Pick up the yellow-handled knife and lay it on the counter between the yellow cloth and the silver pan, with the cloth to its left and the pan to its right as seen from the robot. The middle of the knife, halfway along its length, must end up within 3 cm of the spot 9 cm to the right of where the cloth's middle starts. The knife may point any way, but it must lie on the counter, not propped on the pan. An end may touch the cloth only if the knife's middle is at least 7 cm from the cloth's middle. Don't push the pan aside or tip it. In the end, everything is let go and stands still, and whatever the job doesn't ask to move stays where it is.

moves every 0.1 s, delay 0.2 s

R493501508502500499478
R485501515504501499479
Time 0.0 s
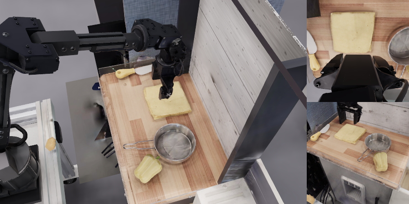C555 R505646356487599501471496596056

R474507525507501499488
R464512535509501498500
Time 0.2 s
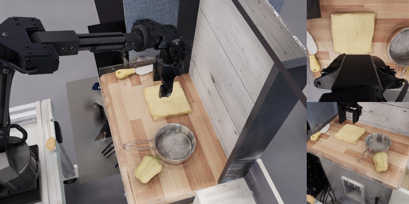C555 R505646356489599502472495596042

R460515538509500498500
R459516538509499499500
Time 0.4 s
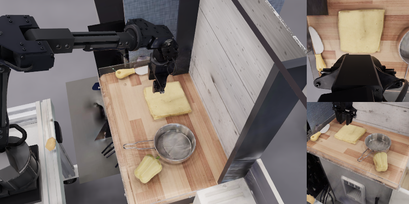C555 R501649361490599507473490596035

R463519534508499499500
R465520529506499500500
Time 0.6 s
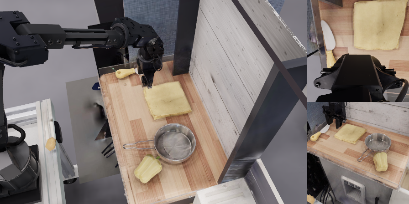C555 R494652369492599514473484595035

R470516523504499501500
R475513519
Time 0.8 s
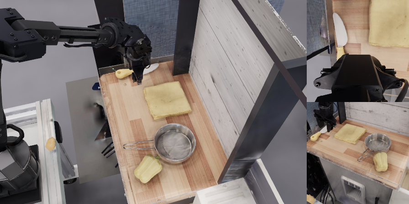C555 R488656375493598520473479594035

R483509513
R487508508
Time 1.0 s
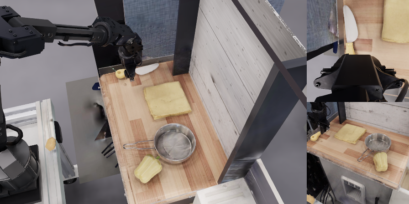C555 R483658380494597523472476593035

R492505503
R495503501
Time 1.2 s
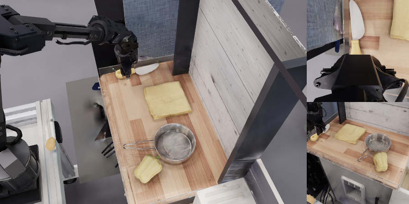C555 R481659382494597523471476593035

R496502500
R497502500
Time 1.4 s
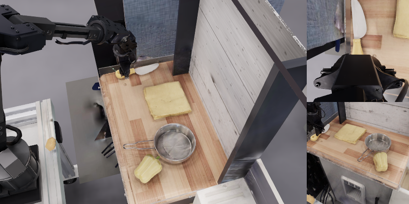C555 R480660383493597523471476593035

R497502500
R497502500
R497502500
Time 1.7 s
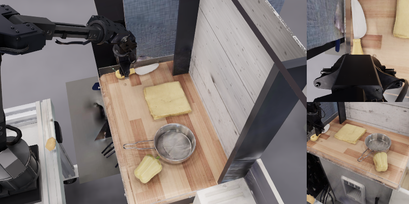C555 R480660383493597523471476593035

hold
hold
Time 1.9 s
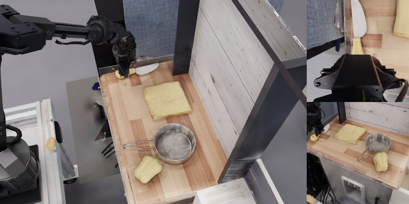C555 R480660383493597523472476593035

hold
hold
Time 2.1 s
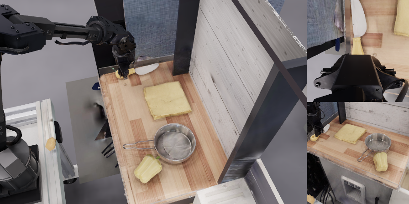C555 R479660383493597523472476593035

R500502500
R498505500501500499500
R497508500
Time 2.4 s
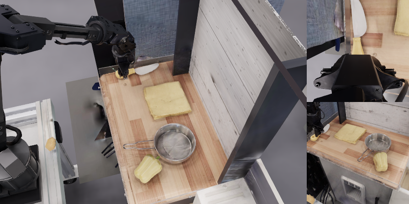C555 R479660383493597523472476593035

R496508500
R497507501
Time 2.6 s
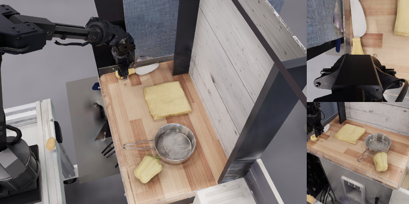C555 R479661383494597524473475593035

R498505500
R499506499
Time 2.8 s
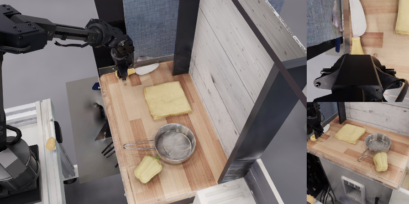C555 R479663383494597524473475593035

R500507500
R499506500
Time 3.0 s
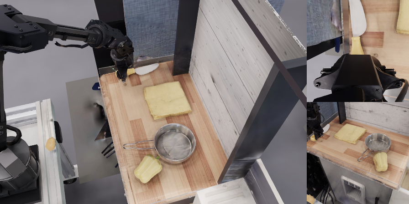C555 R478664383494597524473475593035

R501505498
R504504496
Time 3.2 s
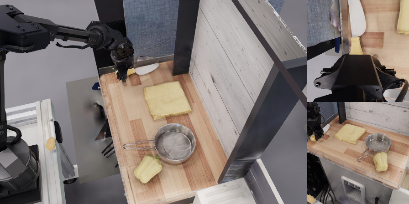C555 R478665383494597524473475593035

R503501495496497499500
R501499493491494498500
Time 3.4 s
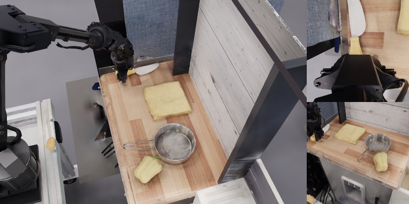C555 R478666383493597524473475593035

R502498493489493496500
R504497494490493496500
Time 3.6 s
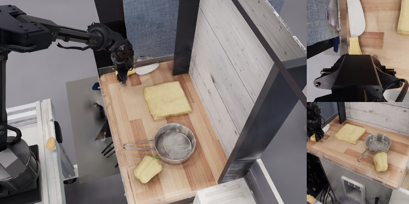C555 R478666382493598521471478593035

R503497497493495497500
R502498500493495497500
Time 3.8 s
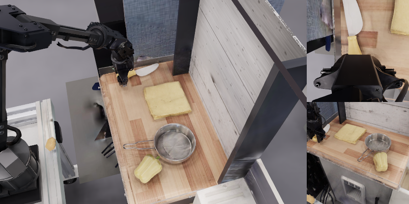C555 R479666380495599513467486593035

R502498500491494497500
R501499503492495497500
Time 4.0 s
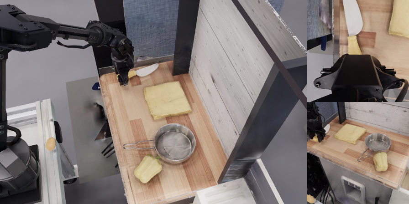C555 R479666379496600508465491593035

R500501506495496497500
R500504506498497498500
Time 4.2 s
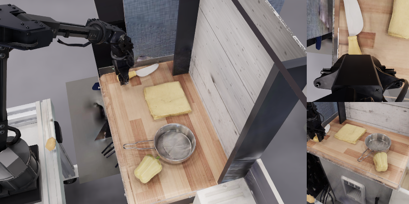C555 R480665379498600503462497592035

R501506504
R502506503
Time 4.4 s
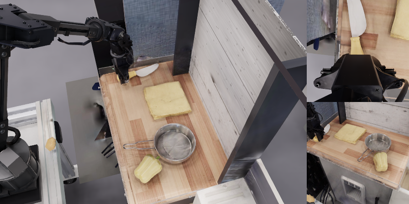C555 R479666380499600500460499592035

R502502502
R503500502
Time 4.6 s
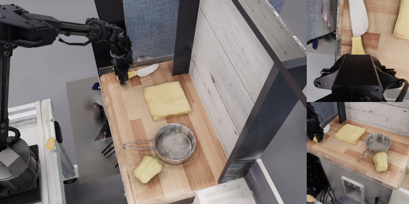C555 R479667380499600499460500592035

R502499501
R502498501
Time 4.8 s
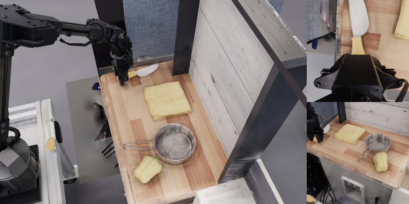C555 R479668380498600499460500592035

R502499501
R502499501
R502499501
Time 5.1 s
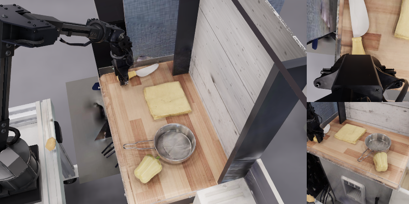C555 R479668380498600499460500592035

hold
hold
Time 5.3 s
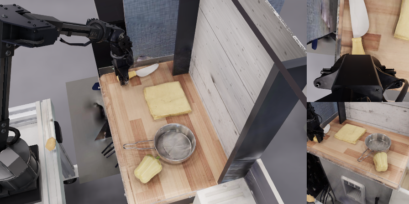C555 R479668381499600499459501591035

hold
R500500500500500499464
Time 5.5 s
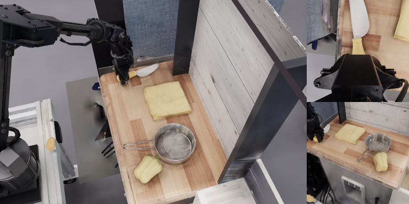C555 R479667381499600499459501591035

R500500499500500500464
R500500500500500500474
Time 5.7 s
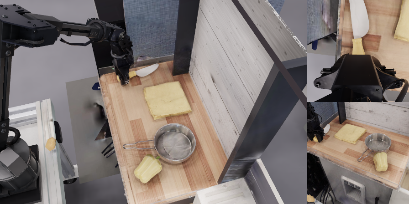C555 R480667381499600499459501591031

R500500500500500500474
R500500500500500500474
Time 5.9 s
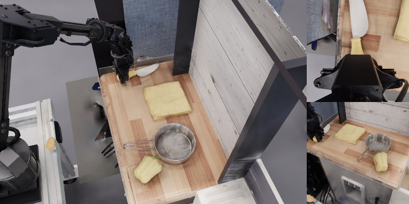C555 R480667381500600499459501591026

R503490493
R507480485
R515475470500504501490
R522472456501508501490
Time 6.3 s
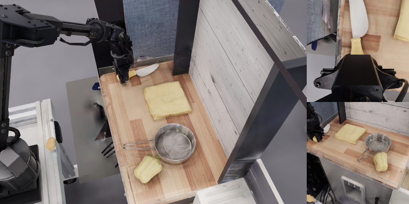C555 R480666380500600499459501591026

R529478446501513500490
R531484442501515500490
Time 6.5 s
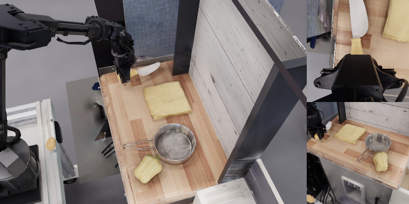C555 R482662375500600498459501591026

R529491446501514500490
R528494450501513499490
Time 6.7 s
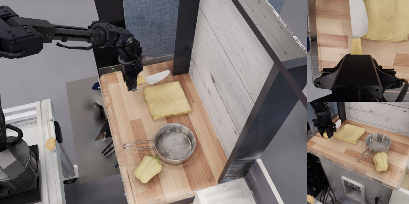C555 R488658365500600499465501594026

R521500459500510500490
R516503465500507501490
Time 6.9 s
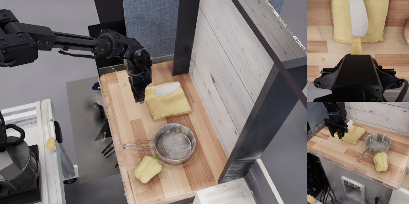C555 R493657356500600498472502596026

R509504476500504501490
R506503484500503500490
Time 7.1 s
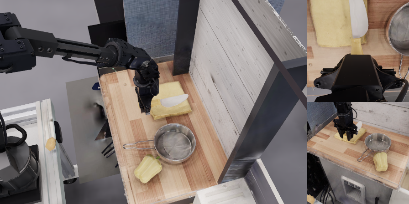C555 R496657349500600498477502597026

R503502492
R501501496
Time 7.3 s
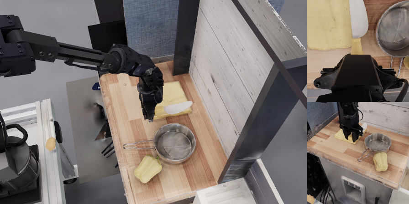C555 R498658345500600498478502598026

R500500497
R500500497
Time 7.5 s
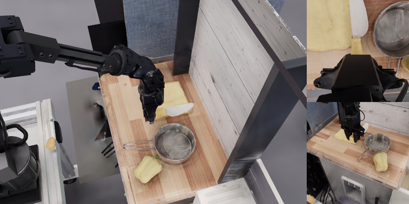C555 R498658344500600498479502598026

R500500497
R500499498
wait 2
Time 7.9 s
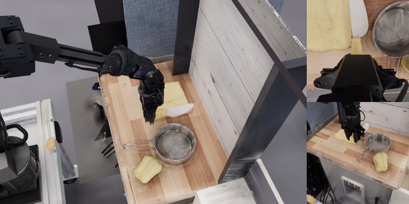C555 R498658344500600498479502598026

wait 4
R499504499
R498507498
R499511498
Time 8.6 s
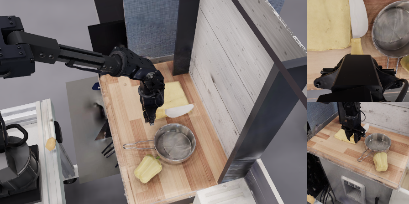C555 R498658343500600498479502598026

R500513499
R499514499500501501490
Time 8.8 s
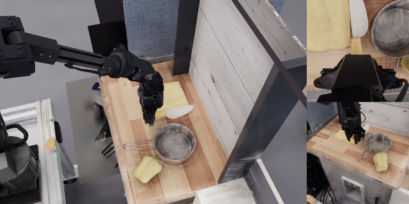C555 R498659343501600498479502598026

R498511498
R499509498
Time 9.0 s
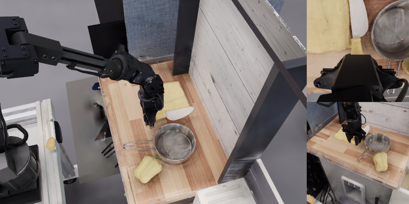C555 R498661343501600498479502598026

R500508498
R500509497
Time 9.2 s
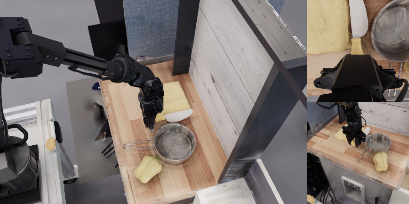C555 R498663342501600498479502598026

R500509498
R500509498
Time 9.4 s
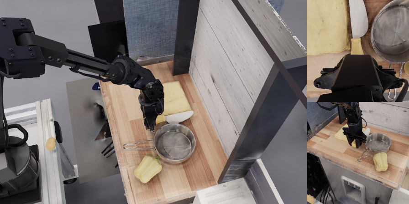C555 R499664342501600498479502598026

R500506499
R499503500
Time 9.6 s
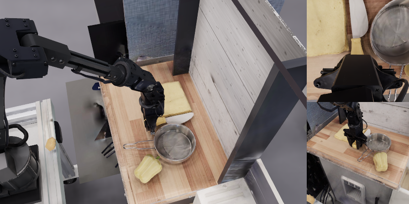C555 R499666342501600498479502598026

hold
hold
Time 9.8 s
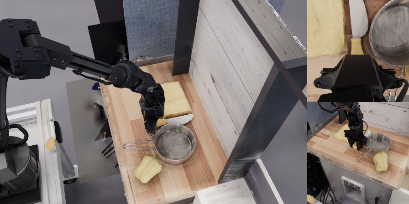C555 R499667341501600498480502598026

R499501500500501501514
R499501500500501501507
R500501500500500501505
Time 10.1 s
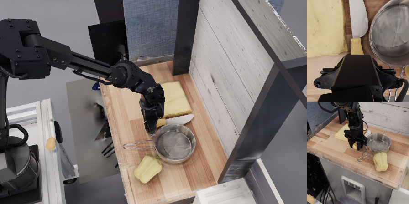C555 R499667341501600498480502598026

hold
hold
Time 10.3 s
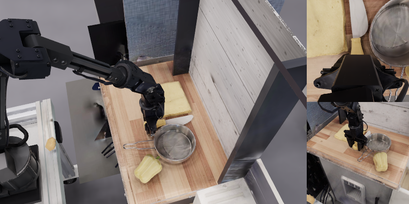C555 R499667341501600498480502598034

hold
hold
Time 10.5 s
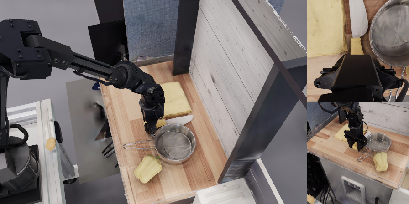C555 R499667341500600498480502598033

R501479501500500499500
R503457501501500498500
R494445499501499497500
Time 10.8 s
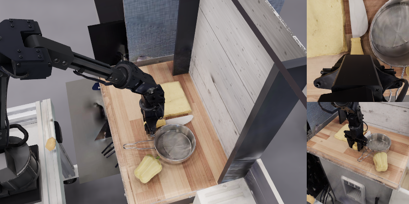C555 R498667341499600498480502598033

R486441498500499496500
R488463499500499497500
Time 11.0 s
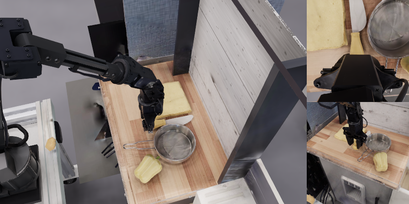C555 R497659341498600498480502598033

R496485500
R498497500
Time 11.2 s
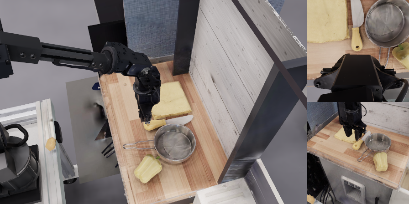C555 R496649340500600499480501598033

R498499501
R498499501
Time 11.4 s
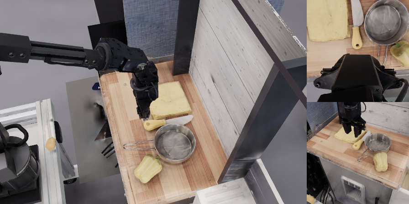C555 R495647340502600500480501598033

hold
hold
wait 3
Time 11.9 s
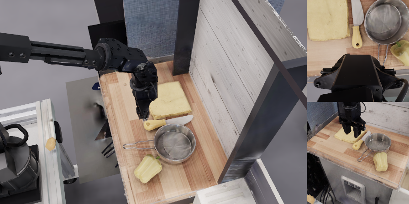C555 R495647340501600499480501598033

hold
hold
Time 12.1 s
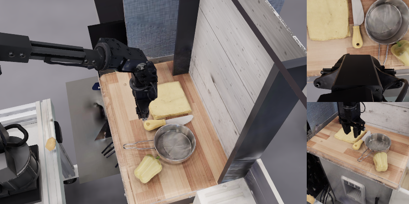C555 R495647340501600499480501598033

hold
hold
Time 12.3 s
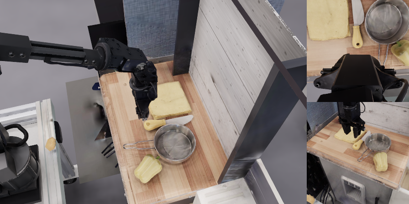C555 R495647340501600499480501598033

hold
hold
